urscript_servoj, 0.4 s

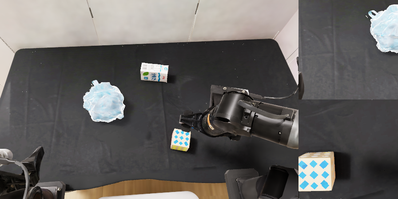R joints 52 74 -43 -17 61 74, 169 -170 149, 22 -7 -97, -25 -97 2, 99. L joints 2 1 -29 -5 70 3, 95 293 247, 79 -4 -61, -3 -100 2, 99. Camera -6 3 684, 45 -2 -89, -5 -100 0
servoj([0.9139, 1.2989, -0.7530, -0.2918, 1.0628, 1.2999]) # right
rq_move(0) # right
servoj([0.0280, 0.0169, -0.5014, -0.0873, 1.2163, 0.0492]) # left
rq_move(0) # left

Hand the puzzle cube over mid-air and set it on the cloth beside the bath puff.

servoj([1.0862, 1.4280, -0.8246, -0.3254, 1.0422, 1.5010]) # right
